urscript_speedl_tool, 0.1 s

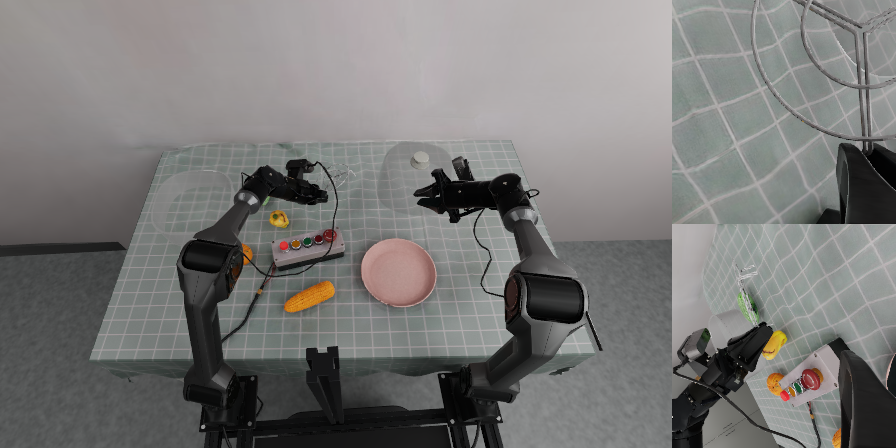R 192 697 520, -67 61 43, 41 78 -46, 19. L -55 777 583, 63 71 32, 76 -48 -43, 4. Camera 884, -2 84 54, 100 2 0

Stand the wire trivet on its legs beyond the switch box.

speedl(in_tool([-0.024, 0.067, -0.023, -0.15, 0.02, -0.10]), a=5) # right
rq_move(204) # right
speedl(in_tool([-0.009, -0.024, 0.007, 0.10, -0.06, 0.16]), a=5) # left
rq_move(255) # left
